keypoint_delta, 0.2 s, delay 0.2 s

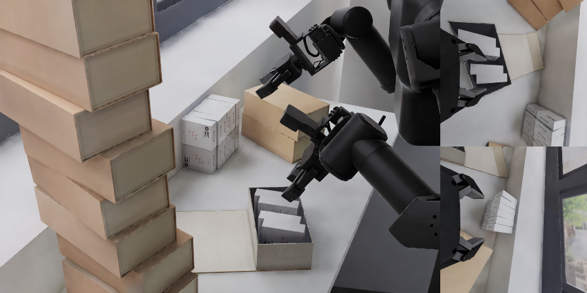R 108 643 1412, -75 66 8, 17 7 98, 89. L 161 735 1078, -53 84 14, 26 0 97, 65. Camera 850, 0 50 86, 100 0 0

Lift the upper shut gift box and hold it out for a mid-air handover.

R463497492519527588575537496 L498480500498497506495497497
